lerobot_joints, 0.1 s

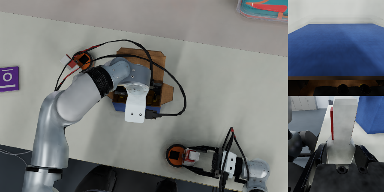R joints -36 -56 84 40 87 -59 92, 199 -126 40, -8 98 -17, 100 7 -2, 42. L joints -101 30 -111 40 -1 -44 -54, 317 48 47, 0 -1 -100, -17 99 -1, 79. Camera 115 -26 899, 24 7 -97, 28 -96 0
{"right_j1.pos": -36.2, "right_j2.pos": -56.4, "right_j3.pos": 83.6, "right_j4.pos": 40.0, "right_j5.pos": 86.5, "right_j6.pos": -59.2, "right_j7.pos": 91.8, "right_grip.pos": 51, "left_j1.pos": -100.9, "left_j2.pos": 29.7, "left_j3.pos": -110.9, "left_j4.pos": 40.1, "left_j5.pos": -1.5, "left_j6.pos": -43.6, "left_j7.pos": -53.6, "left_grip.pos": 96}

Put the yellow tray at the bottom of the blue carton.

{"right_j1.pos": -36.2, "right_j2.pos": -56.4, "right_j3.pos": 84.3, "right_j4.pos": 40.1, "right_j5.pos": 86.2, "right_j6.pos": -57.9, "right_j7.pos": 91.9, "right_grip.pos": 34, "left_j1.pos": -100.9, "left_j2.pos": 29.7, "left_j3.pos": -110.9, "left_j4.pos": 40.3, "left_j5.pos": -1.5, "left_j6.pos": -43.7, "left_j7.pos": -53.6, "left_grip.pos": 100}
